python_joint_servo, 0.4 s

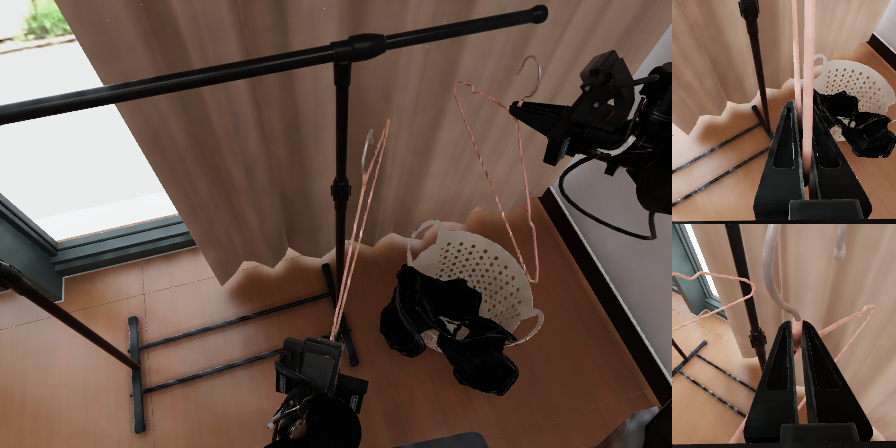R joints -18 107 -67 -21 54 -12, 468 -338 532, 77 60 -23, 61 -79 -1, 5. L joints -71 117 -38 -50 44 -18, 242 -28 384, 83 -41 -39, -44 -90 1, 3. Camera 75 3 1001, 49 -10 -87, -20 -98 0
right.servo_j([-0.318, 1.871, -1.164, -0.372, 0.940, -0.209])
right.gripper.move(0.005)
left.servo_j([-1.237, 2.040, -0.656, -0.881, 0.760, -0.316])
left.gripper.move(0.003)

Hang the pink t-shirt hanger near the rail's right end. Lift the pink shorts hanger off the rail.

right.servo_j([-0.309, 2.028, -1.414, -0.297, 0.885, -0.182])
right.gripper.move(0.000)
left.servo_j([-1.245, 2.130, -0.835, -0.783, 0.761, -0.312])
left.gripper.move(0.000)
